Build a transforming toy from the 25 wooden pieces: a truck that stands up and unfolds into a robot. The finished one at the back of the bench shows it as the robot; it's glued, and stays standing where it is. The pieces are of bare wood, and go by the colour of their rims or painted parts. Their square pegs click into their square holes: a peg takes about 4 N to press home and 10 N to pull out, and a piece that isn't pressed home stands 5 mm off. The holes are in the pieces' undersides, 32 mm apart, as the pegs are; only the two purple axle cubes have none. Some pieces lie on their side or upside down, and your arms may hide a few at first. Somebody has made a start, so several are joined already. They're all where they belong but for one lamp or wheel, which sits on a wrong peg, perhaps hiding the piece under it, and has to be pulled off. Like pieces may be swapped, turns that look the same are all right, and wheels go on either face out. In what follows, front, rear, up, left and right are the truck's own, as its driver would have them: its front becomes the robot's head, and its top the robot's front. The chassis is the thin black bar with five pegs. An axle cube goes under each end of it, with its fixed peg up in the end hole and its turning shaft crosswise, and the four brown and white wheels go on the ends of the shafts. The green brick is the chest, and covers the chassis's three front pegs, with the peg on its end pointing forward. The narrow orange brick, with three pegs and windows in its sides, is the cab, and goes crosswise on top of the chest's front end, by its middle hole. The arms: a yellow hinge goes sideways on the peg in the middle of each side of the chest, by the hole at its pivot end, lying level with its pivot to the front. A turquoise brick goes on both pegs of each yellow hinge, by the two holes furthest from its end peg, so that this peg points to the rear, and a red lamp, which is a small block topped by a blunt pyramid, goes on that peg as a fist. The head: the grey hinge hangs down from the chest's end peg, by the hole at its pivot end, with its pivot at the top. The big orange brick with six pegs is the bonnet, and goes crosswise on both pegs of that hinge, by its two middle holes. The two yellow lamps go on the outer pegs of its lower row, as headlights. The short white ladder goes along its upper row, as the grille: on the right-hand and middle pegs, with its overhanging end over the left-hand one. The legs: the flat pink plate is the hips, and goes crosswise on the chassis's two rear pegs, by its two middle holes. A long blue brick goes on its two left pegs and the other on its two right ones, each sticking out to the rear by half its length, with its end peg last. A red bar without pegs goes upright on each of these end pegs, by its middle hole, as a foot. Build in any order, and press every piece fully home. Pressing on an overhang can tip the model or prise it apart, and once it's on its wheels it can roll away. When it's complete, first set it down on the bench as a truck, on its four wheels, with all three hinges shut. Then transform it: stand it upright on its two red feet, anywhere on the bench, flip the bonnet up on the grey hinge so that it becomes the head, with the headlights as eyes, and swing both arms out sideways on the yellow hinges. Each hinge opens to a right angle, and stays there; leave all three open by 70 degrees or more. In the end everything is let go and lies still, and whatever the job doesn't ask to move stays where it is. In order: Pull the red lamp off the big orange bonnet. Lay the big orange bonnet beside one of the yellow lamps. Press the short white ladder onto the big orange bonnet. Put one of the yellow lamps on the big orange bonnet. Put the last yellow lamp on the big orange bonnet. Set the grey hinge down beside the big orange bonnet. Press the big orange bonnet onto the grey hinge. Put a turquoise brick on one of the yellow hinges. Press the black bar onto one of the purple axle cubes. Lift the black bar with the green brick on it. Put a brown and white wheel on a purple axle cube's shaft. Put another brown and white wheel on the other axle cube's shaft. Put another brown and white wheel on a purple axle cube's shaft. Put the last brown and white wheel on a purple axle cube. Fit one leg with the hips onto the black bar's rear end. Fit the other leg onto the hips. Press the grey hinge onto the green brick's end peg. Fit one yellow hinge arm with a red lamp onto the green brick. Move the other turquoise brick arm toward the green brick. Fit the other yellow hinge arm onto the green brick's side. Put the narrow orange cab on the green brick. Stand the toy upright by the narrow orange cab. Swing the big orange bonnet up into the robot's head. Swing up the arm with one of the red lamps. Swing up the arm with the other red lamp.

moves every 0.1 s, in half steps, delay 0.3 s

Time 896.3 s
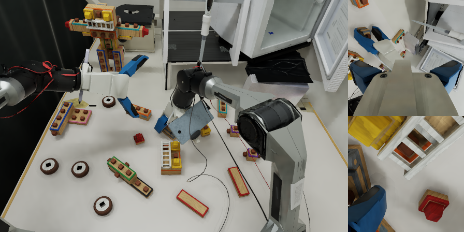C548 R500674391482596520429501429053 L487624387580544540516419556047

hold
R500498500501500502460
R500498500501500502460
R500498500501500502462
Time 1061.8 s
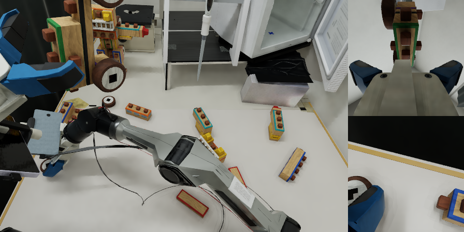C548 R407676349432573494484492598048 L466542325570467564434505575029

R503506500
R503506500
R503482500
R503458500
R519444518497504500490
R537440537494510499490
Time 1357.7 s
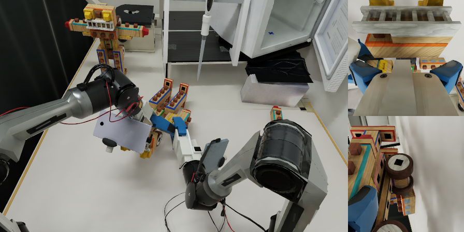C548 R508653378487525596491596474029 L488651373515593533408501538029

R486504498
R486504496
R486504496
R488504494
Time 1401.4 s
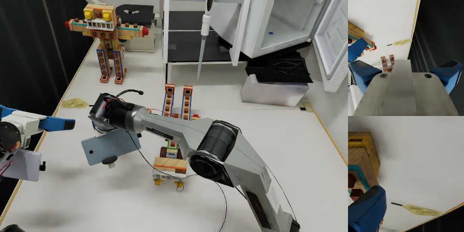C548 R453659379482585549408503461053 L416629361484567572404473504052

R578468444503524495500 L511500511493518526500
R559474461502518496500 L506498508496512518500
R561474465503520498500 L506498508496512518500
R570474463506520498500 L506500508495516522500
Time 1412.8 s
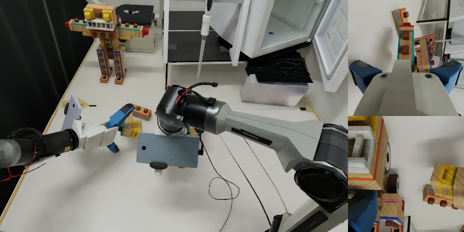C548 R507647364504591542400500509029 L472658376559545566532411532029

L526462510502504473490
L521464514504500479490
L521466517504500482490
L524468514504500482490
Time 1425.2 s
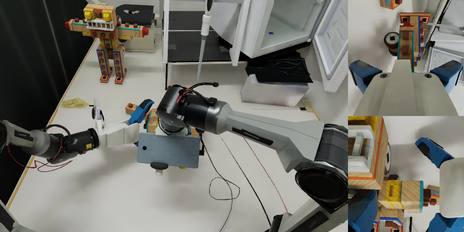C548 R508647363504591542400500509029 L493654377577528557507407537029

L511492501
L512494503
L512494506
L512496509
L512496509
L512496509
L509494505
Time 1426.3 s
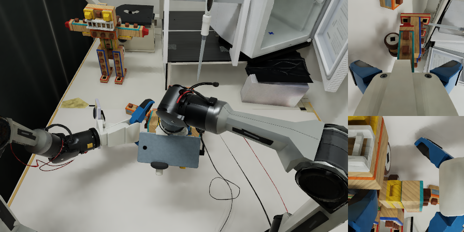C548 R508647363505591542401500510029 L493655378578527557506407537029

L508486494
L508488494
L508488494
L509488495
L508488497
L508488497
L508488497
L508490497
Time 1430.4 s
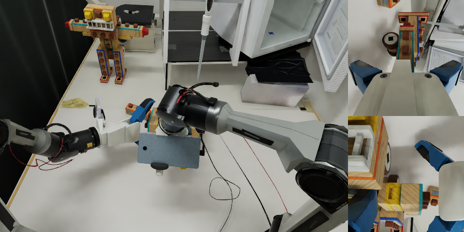C548 R508647363505591541400501510029 L494653378578527556507407536029

R511502507 L485504507
R509502505 L487504506
R509502505 L487504506
R509502505 L488504507
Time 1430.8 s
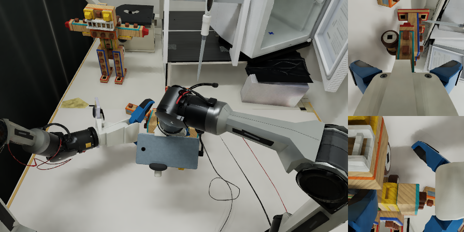C548 R507647362503591541400499508029 L493653377579527555507407535029

R510502503 L489504506
R510502503 L491504505
R508502501 L492504503
R510502500 L495504504
R510502500 L495504504
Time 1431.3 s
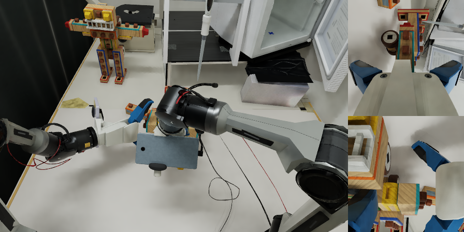C548 R506647362502591541400499508029 L492653377579527555507407535029

R510502500 L495504504
R509502498 L495504504
R507502499 L497504502
R507502499 L497504502
R507502499 L497504502
R507500499 L497504502
R507500499 L497504502
R507502499 L497502502
R507502499 L497502502
R507500499 L498502501
R506500498 L498502501
R506500498
R504500499
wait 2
L494500499
L488498497501498502490
L483496498
L489496496
L495508497
L498526494497500510490
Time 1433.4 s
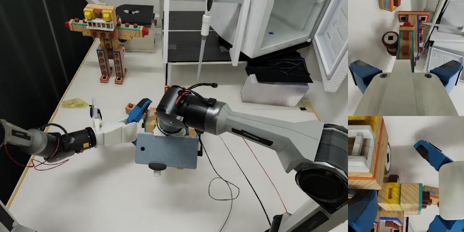C548 R506647363502591542400499508029 L491653378578527556507407536029

L496534495497500510490
L497536492496502511490
L498538494496502511490
L496536495495500509490
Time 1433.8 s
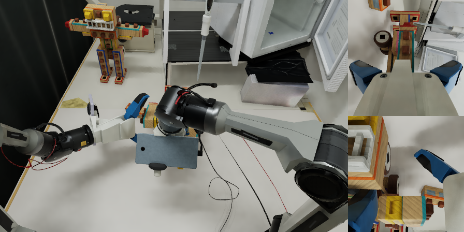C548 R506647363503591542400499508029 L490648378578522558502406533029

L498530497496500508490
L499522496497502505490
L500512497
L502504499
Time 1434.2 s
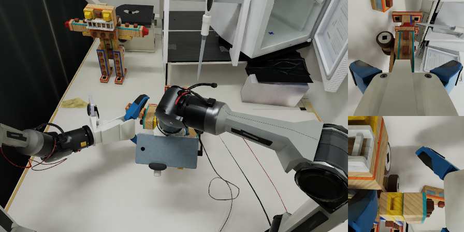C548 R506647363503591542400499508029 L490650378578525558504406534029

hold
L498498504
L498498504
L500498503
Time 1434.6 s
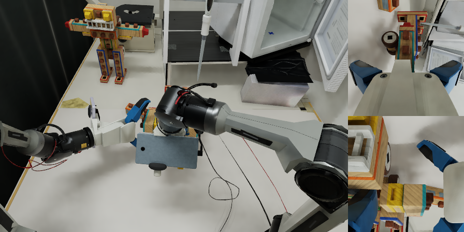C548 R506647363503591542400499508029 L490652377578527557507407535029

L500496503
L500496503
L500496503
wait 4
L502502499
L502506499
L502504499
hold
hold
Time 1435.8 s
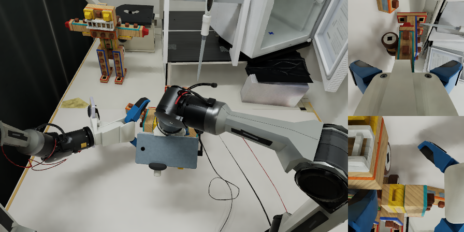C548 R506647363503591542400499508029 L490652377578527557507407535029

hold
hold
L512496499502498499490
L522496498
L519498495
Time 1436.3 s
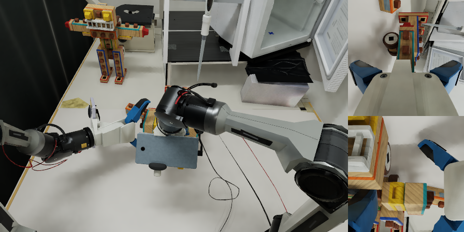C548 R506647363503591542400499508029 L490653377578527556507407535029

L511502494
L508506497
R496500501 L506508498
R496500501 L506508501
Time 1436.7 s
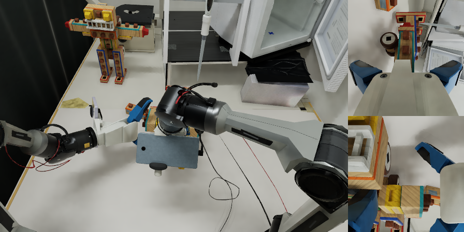C548 R507647363504591542400500509029 L492652378577526558506406534029

R496500501 L506508501
L507506502
L507504505
L504500502
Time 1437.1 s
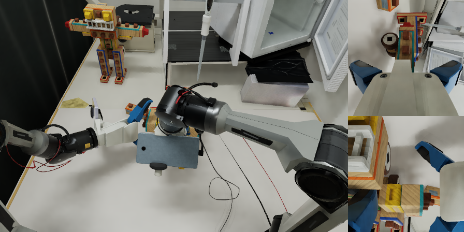C548 R507647363504591542400500509029 L492653378577527558506407535029

L504496499
L502496496
L502494493
L504492492
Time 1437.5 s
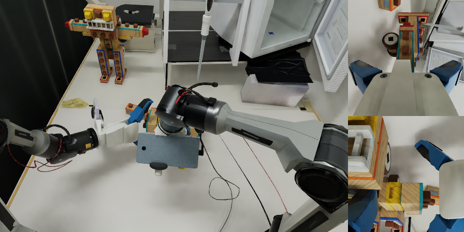C548 R507647363504591542400500509029 L492654378577527557506407535029

L503492490
L501492489
L502490486
L502490486
L503490485
L504494489
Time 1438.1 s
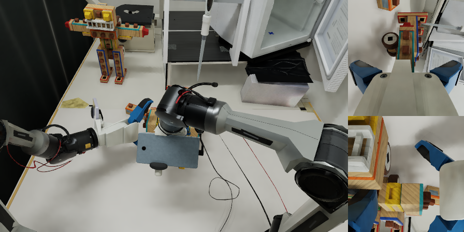C548 R507647363504591542400500509029 L492653378577527558506406535029

L504500492
L503502495
L503504498
L504504499
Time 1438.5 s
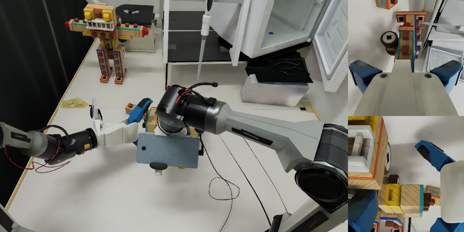C548 R507647363504591542400500509029 L492652377577526558506406534029

L504506502
L504506502
L503504500
L504500499
L504498499
L503498500
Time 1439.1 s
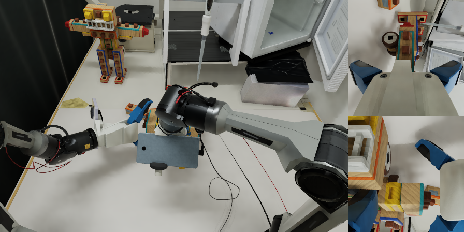C548 R507647363504591542400500509029 L492653377577527558506407535029

L503498500
L503498500
L503498500
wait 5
R479496499502496506490 L517498489496504501490
R459492499503492510490 L531496478492508499490
R447488501504490515490 L538494470490512500490
R432484500505486519490 L539490462492514499490
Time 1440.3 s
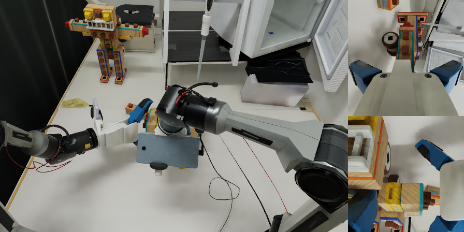C548 R507647363504591542400500509029 L492653377577527558506407535029

R430482502505486519490 L536490464498514497490
R428482503505486519490 L536488462501512494490
R428482503506484518490 L536488462504512492490
R428482503506486518490 L536488462507514492490
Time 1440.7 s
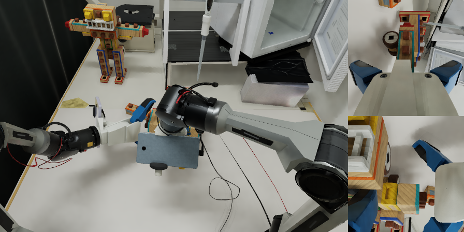C548 R507647363504591541400500509029 L494653377577530556509408538029

R428482503506486518490 L536486462509514493490
R428482503505486519490 L532486462512512493490
R430482504506486518490 L527486463514512492490
R430482504506486518490 L527484466516512495490
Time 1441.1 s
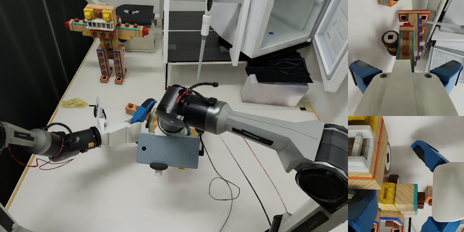C548 R507647363504591541400500509029 L495653377577529556508407536029

R432482505506486518490 L527484466516514495490
R432482505508488519490 L527482466520514497490
R448486505505490516490 L520484474516510498490
R461490505504494512490 L512486480510508500490
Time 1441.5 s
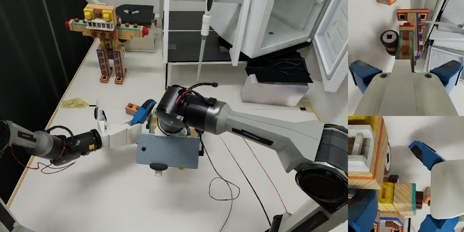C548 R507647362504591541400500509029 L495653377577526558506406534029

R473492508503494508490 L509488485506506501490
R481492508504496505490 L504490489504504502490
R483494508504496505490 L503490490
R489496509502498503490 L498492494501502502490
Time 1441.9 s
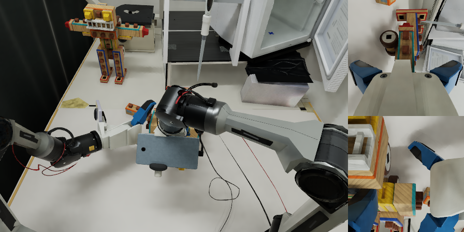C548 R507647362504591541400500509029 L495653377578524558505406533029

R495496509 L495492497498502501490
R502498509503500500490 L490494500498500501490
R507498509502500499490 L487494503496498501490
R512500509502502496490 L485496504
R513500510 L488496504
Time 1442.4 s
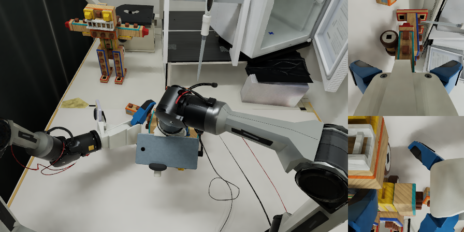C548 R507647362503591541400500509029 L494653377578525558506406533029

R515500509 L490496503
R515500509 L490496503
R515500509 L490496503
R515500509 L490496503
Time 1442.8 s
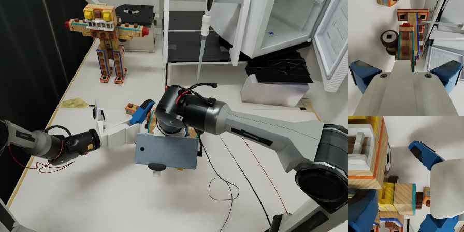C548 R506647362503591541400499509029 L494653377578526557506406534029

R515500509 L490496503
R515500509 L491496502
R516500508 L494498502
R515500506 L496498501
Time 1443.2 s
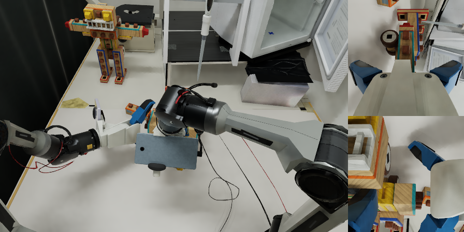C548 R506647362503591541400499509029 L493653377578526557507406534029

R514500504
R512500503
R512500503
R512500503
R512500503
R511500501
R510500503
R508500504
R507500502
R507500502
R507500502
R507500502
R507500502
R507500502
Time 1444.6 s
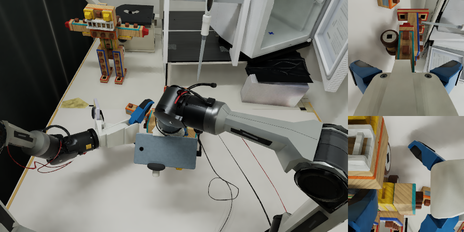C548 R505647362502591541400499508029 L493653377577527557507406535029

R506500501
R506500501
R506500501
R506500501
R506500501
R506500501
R506502501
R504502502
R503502500
R503500500
R503502500 L506498501500500500519
R503502500 L510498500500500500519
L492494486501500502515
R487500493498500507490 L473504473
R472500487497496510490 L447502481500494510500
R472500487497496510490 L429496494501488512500
R474500487497498510490 L444504500500490513500
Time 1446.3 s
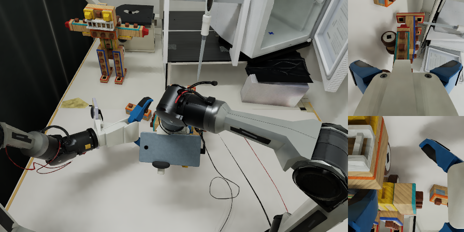C548 R510647364508590542401504510029 L492650376577524558503406535047

R481506489503496508490 L444516513498484517500
R486514488511494507490 L438524528496478521500
R490516490512492506490 L436528535496476521500
R491520495515490503490 L428524544495470519500
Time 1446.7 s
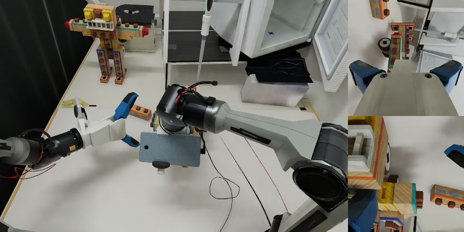C548 R510647364508590542401503511029 L482644376573522564501405532047

R493520498517488502490 L422520546494466518500
R493520498514488502490 L427520542492468516500
R494520499516488500490 L421520539491468515500
R496522498516488500490 L417516537491466515500
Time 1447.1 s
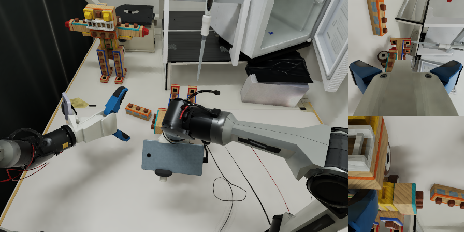C548 R511649362505587548400501509029 L473642381563525574501405531047

R496520495514488502490 L422514533493470513500
R498520497514488502490 L418512531491468512500
R498520497513490500490 L413508528490466510500
R496518495511492501490 L419508526490468510500
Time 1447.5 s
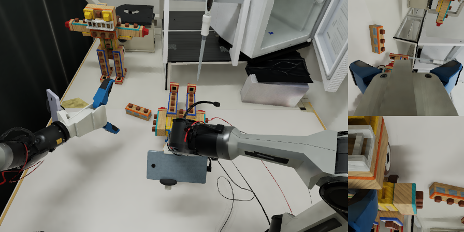C548 R512652362503583556400500505029 L462639387549527583499405531047

R496516495511494501490 L419506520489468509500
R495516494510494500490 L423506515491470507500
R495514494508496501490 L427506511491474507500
R495510497506496501490 L439510510491480507500
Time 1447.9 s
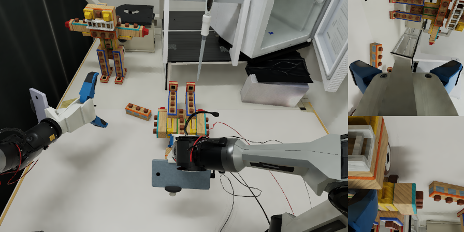C548 R513654362501578562400500502029 L450636390534528590494405532047

R495510497506496501490 L449514507489482509500
R495510497 L458514505489484506500
R495510497504498499490 L462514504489486506500
R495508497 L470516503491490507500
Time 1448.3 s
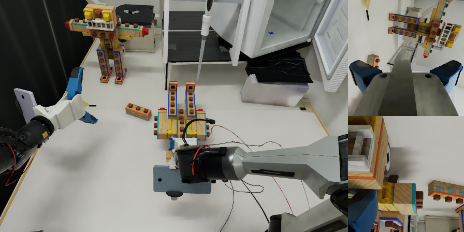C548 R514656362500575566400500500029 L440634391522529593489406532047

R495508497503498500490 L471516502492492509500
R493508498 L471516502491492507500
R493510498504496499490 L473516501491490507500
R493508498 L474518503491490507500
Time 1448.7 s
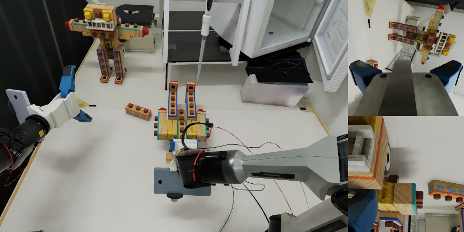C548 R514656361500574567400499501029 L436633391517530594485407532047

R493508498 L480520503491494507500
R493506498 L490522503491498507500
R492506499 L494520502492500509500
R492506499 L494522502492500509500
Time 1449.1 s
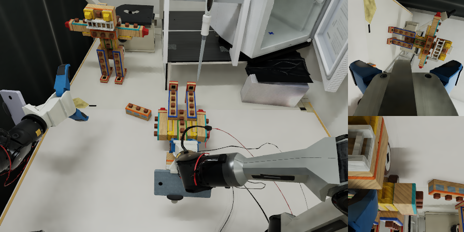C548 R514657361499573568400499501029 L432632391512530595483407532047

R492506499 L494522502493500511500
R493504498 L494522502490500510500
R496504498 L494520502492500509500
R496504498 L497516502495500507500
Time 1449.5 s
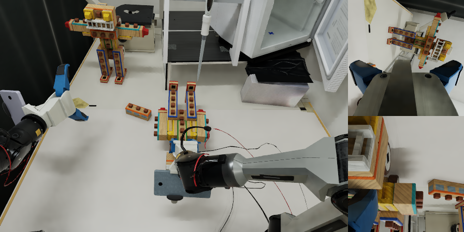C548 R514657361499573569400499500029 L432632391512530594482407532047

L501512502
L503508500
L503506500
hold
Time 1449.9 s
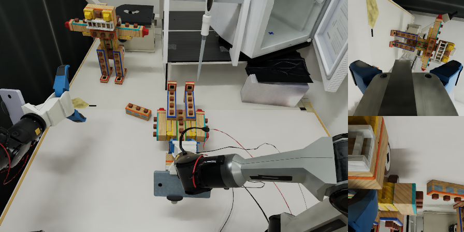C548 R513657361499572569400500499029 L431633392510533594486407534047

hold
hold
hold
R500502500500500500519
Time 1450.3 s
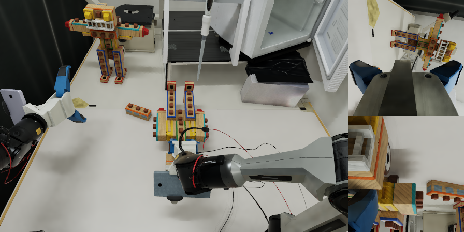C548 R513657361499572569400500499029 L431634392510534594486407535047

R500500500500500500519
R500500500500500500515
R513502500
R514502502499506498500
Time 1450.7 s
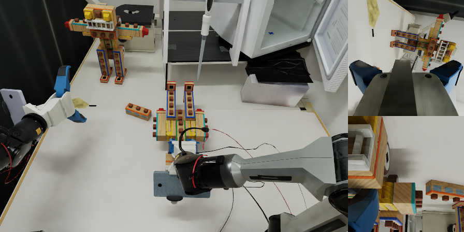C548 R512657361498572569400499497039 L431634392510534594486407535047

R514502502
R513502500
R513478500
R511454501
R514440502495512507500
R515438503491522517500
R517452502487528526500
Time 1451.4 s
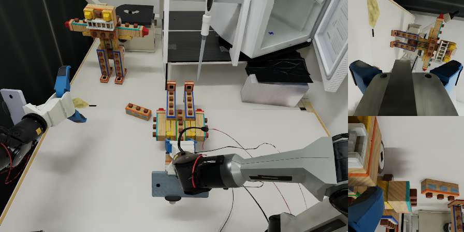C548 R511657361497572569400498497047 L431634392510534594486407535047

R520464502484532528500
R518474501482532529500
R516476500484532531500
R510476500483532534500
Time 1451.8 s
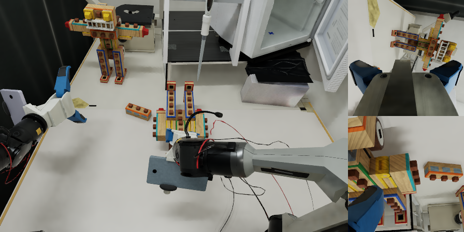C548 R512646362497575566401488509047 L431634392510534594486407535047

R507474499484532535500
R504470499484532535500
R502468499486530537500
R499464498484530538500
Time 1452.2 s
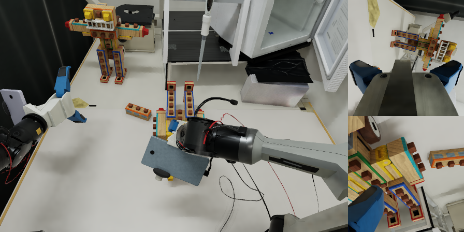C548 R513642362494580559408473528047 L431634392510534594486407535047

R496462498485530540500
R492456499485528540500
R490454500485528540500
R484454502485526540500
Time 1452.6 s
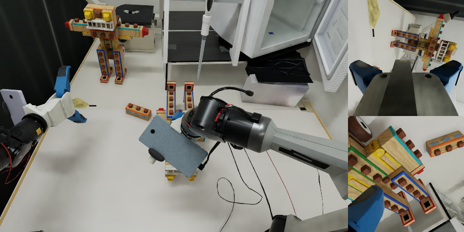C548 R513638362488583554421459546047 L431634392510534594486407535047

R478456502484526541500
R468464505484524541500
R459468509481524540500
R446480519478524540500
